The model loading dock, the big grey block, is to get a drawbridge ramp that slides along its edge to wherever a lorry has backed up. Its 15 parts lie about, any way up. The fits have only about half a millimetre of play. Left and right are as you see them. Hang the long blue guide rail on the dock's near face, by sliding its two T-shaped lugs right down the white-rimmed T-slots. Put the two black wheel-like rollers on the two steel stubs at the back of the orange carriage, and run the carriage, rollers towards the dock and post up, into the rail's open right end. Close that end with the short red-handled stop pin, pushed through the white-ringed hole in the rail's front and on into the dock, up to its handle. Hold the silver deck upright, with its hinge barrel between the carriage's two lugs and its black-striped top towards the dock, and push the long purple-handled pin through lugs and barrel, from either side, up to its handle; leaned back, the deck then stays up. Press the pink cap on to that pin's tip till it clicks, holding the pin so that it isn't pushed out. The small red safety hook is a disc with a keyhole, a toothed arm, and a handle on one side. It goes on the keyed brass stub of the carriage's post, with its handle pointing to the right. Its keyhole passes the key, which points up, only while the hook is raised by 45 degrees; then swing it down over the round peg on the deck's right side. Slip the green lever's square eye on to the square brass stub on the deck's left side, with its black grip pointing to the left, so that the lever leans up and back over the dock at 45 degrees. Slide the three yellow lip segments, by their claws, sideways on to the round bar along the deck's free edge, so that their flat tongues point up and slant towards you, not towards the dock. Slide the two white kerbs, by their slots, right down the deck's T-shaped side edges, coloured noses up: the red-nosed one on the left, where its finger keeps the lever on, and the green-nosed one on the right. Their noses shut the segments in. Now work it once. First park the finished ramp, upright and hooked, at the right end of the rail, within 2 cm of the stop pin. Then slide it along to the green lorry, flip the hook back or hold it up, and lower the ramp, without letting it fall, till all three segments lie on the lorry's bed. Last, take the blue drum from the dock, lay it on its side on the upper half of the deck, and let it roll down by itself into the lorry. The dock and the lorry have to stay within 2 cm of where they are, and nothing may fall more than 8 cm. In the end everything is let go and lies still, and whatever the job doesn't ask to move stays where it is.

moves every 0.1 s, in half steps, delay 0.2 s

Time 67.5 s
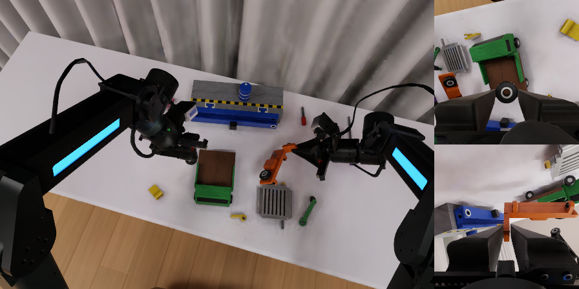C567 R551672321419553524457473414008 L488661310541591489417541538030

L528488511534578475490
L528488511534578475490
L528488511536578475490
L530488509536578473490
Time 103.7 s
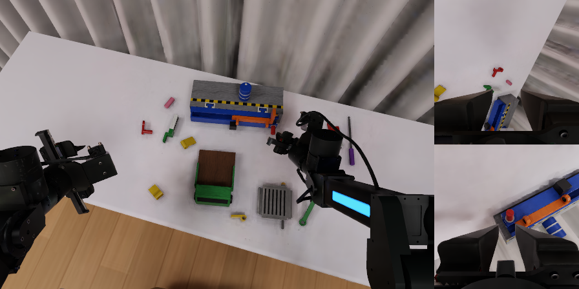C567 R547680335474562574413452509021 L434645306507570571475432569037

R560494473488502480500
R566496470486500478500
R575494468485500476500
R551498478488500482500
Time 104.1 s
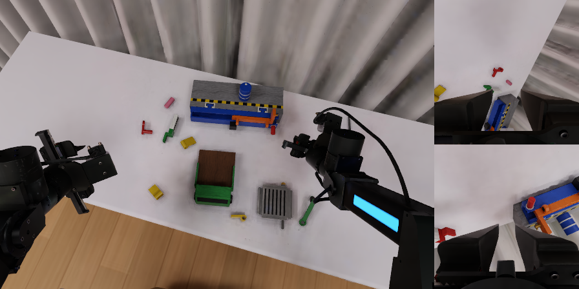C567 R558676330482569571408464512021 L434645306507570571475432569037

R549500479489500484500
R558502475487498482500
R576500472484500481500
R556500482489500484500
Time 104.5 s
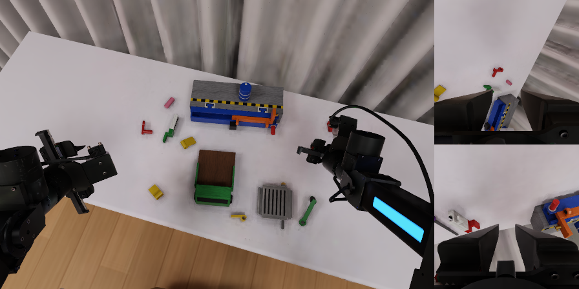C567 R569676325490576565404475514021 L434645306507570571475432569037

R549506479487498486500
R556508475485496484500
R572510472483496483500
R549508481488498488500
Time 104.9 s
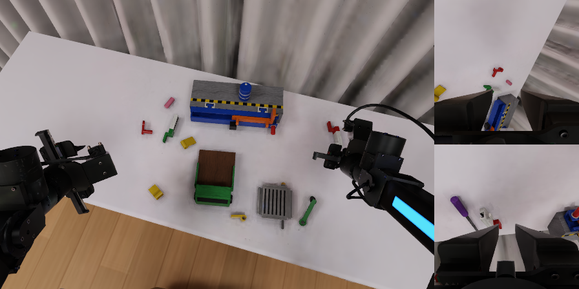C567 R580677321497581558402486515021 L434645306507570571475432569037

R538514483488496492500
R536518483488496492500
R539518483488498492500
R534516486491498494500
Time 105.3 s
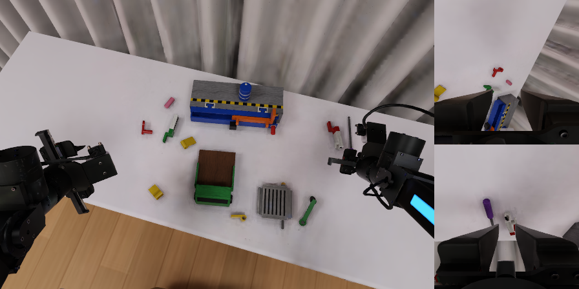C567 R589678317503585552401495514021 L434645306507570571475432569037

R521512492493498495500
R512514500
R507516505
R505518507
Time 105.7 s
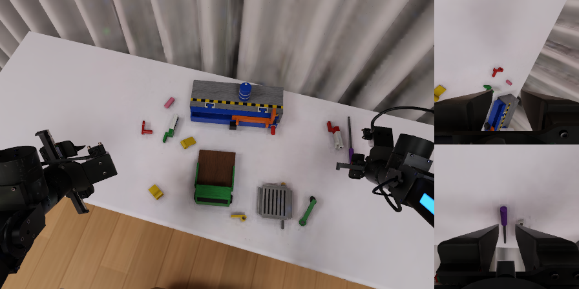C567 R595680315505588548401499513021 L434645306507570571475432569037

R506516509
R506514511
R506514509
R505510507
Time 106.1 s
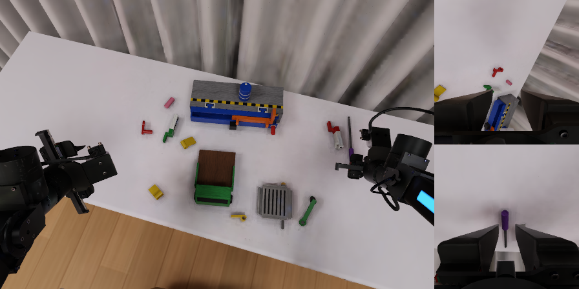C567 R595683315505588547401499512021 L434645306507570571475432569037

R503506506
R503502506
R503502504
R503502504
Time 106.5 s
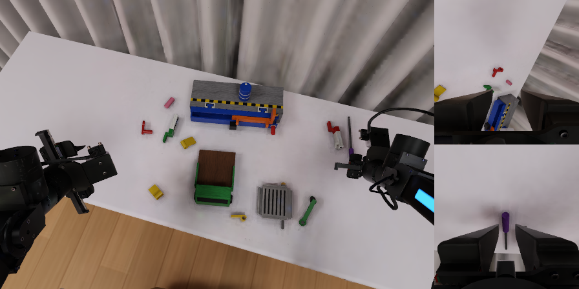C567 R596684316505588547401499512021 L434645306507570571475432569037

R502502502
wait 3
R503512506
R504518509
R501518508498500500500
R501512508
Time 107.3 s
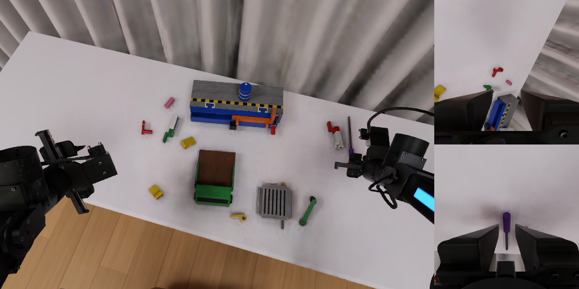C567 R596686317506588547401499513021 L434645306507570571475432569037

R499512508
R497512507
R497510507
R497508507
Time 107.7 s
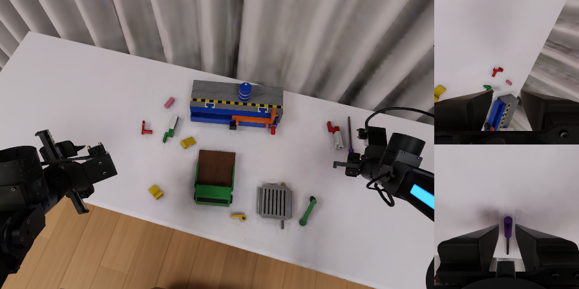C567 R597689318506588546401500513021 L434645306507570571475432569037

R499510504
R499510506
R499506504500500500479
R496502503500500500479
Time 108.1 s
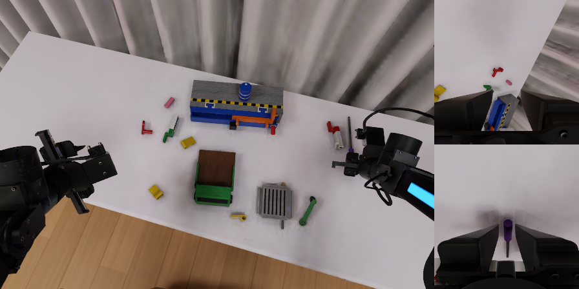C567 R597691319506588546401500513021 L434645306507570571475432569037

R496500501500500500489
R496500501500500500489
R496500501500500500489
hold
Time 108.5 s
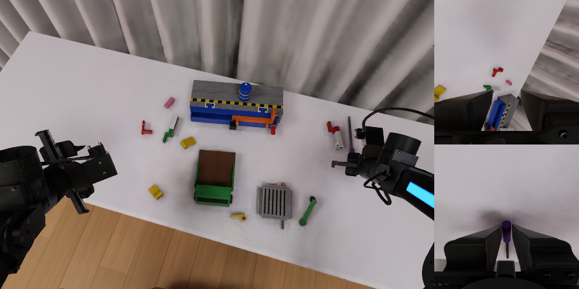C567 R597691320506588546401500513012 L434645306507570571475432569037

hold
hold
hold
R500484500 L523504502498514498487
R500468500 L543506504497528494487
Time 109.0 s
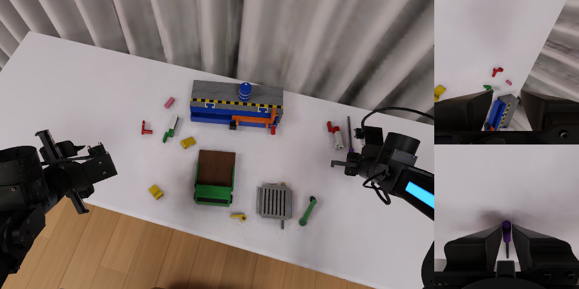C567 R597691320506588546401500513012 L434645306507570571475432569037

R493452505501498504490 L578510506494550489493
R486442515499498506490 L601512506495562487500
R470432526498494513490 L619514504497574482500
R457422530495492519490 L627512505498578480500
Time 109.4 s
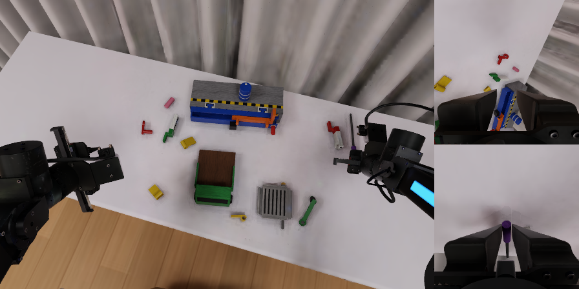C567 R597686320505589546401499512012 L443646307523571566487435575025

R438412530495490525490 L633508506502580475500
R427408526491490530490 L633508506503580473500
R413414516488488535490 L633510504504578469500
R404422508487488537490 L631510502506576466500
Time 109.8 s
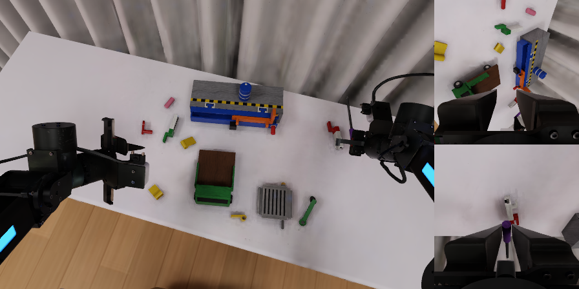C567 R589671327493589545401489508012 L465649309560567544514437576025

R395438493481488540490 L630510498505570462500
R387448484477488543490 L626508497505566460500
R381454475476488545490 L611508496505556462500
R381458471476488545490 L599508494504548467500
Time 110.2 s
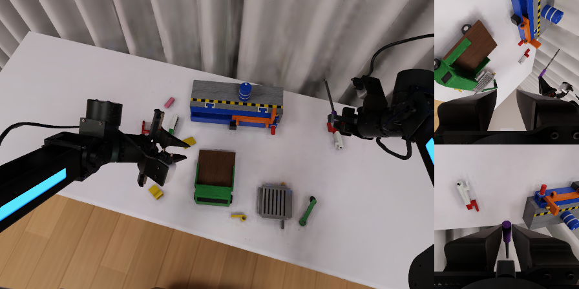C567 R572656331471588538405468502012 L490652311586550512532429563025

R380462467473490544490 L575512490500530480500
R382464465473490542490 L561516487498514490500
R382478455471490540490 L533512492497504496500
R382490447471490540490 L513508495
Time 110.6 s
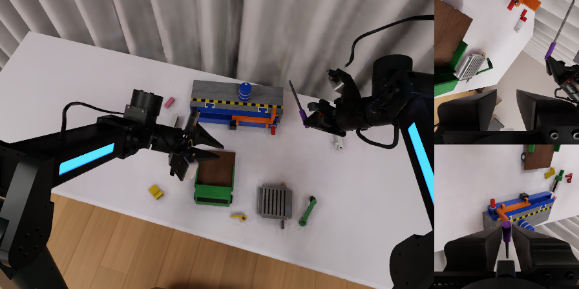C567 R550648327447582523417445503012 L507653311593535490534422552025

R391508439472494536490 L501510496494500501500
R401520435473494531490 L499510494494500501500
R420522442480496524490 L497510494494498501500
R434522449486496521490 L497510496494498501500
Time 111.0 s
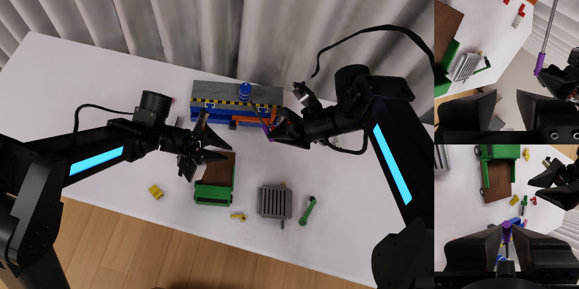C567 R529649316429570505430429511012 L510653310594533489534420550025

R452520458489498516490 L499508496
R459516467492498514490 L500504498
R478504482498500509490
R489494494
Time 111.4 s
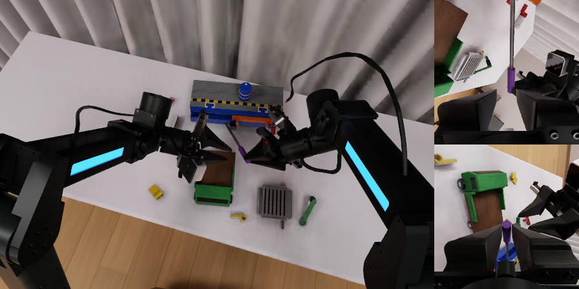C567 R518655307422563496438424517012 L510654310594533489534422552025

R498488500
R498488498
R497490496
R498490498
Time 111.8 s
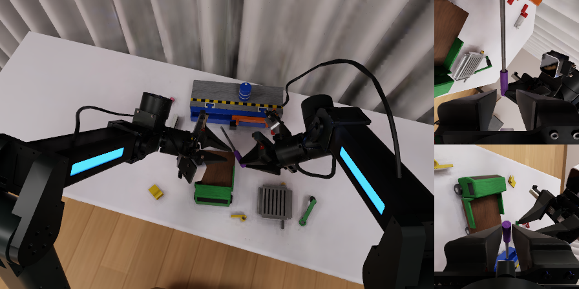C567 R516656306421562496439423518012 L510654310594533489534422553025

R500494498
R500496498
hold
hold
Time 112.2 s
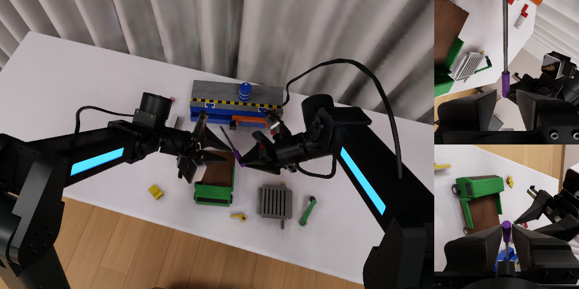C567 R516655306421561497440422518012 L510654310594533489534422553025

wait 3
L510506500500502498500
L519512503
L519510503498504498500
L518502501
L516500499
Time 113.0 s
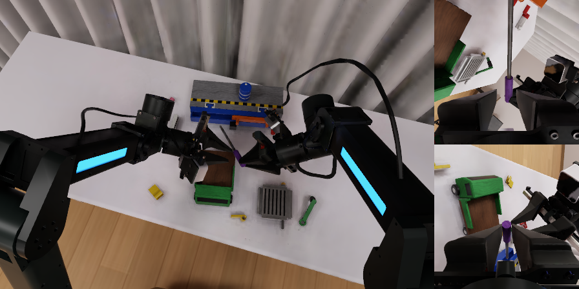C567 R516655305420560497440422517012 L511657310594533489534422553025

L516502497
L514500499
L512500500
L514500499
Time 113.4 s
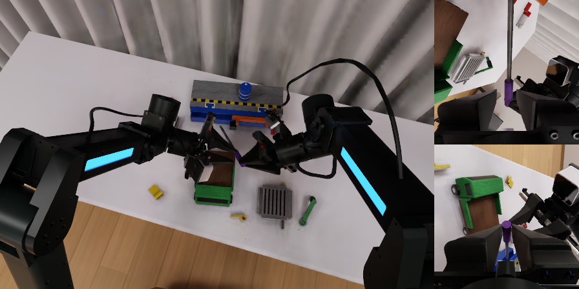C567 R516655305420560497440422517012 L514657310594532487534423553025

L514502499
L510502500502500500475
L504500501502500500475
L502500500500500500488
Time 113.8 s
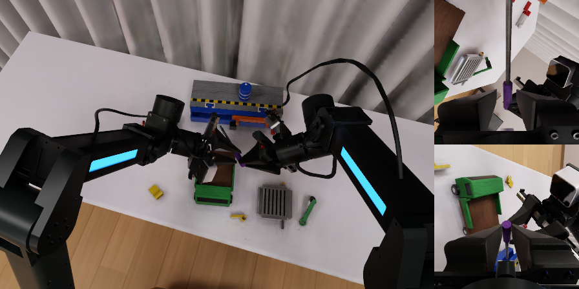C567 R516655305420560497440422517012 L516658310594532487534422553019

L502502500500500500489
L500502500500498500489
L500500500500500500489
hold
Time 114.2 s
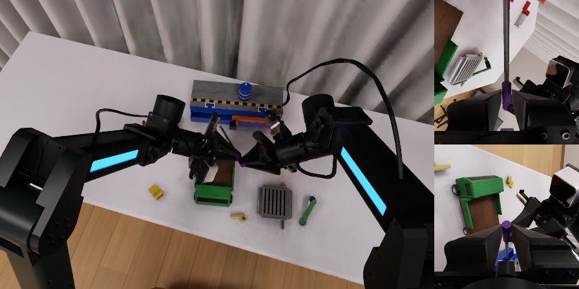C567 R516655305421561497440422517012 L516657310594532487534422553012

hold
hold
hold
R500500500498500500514
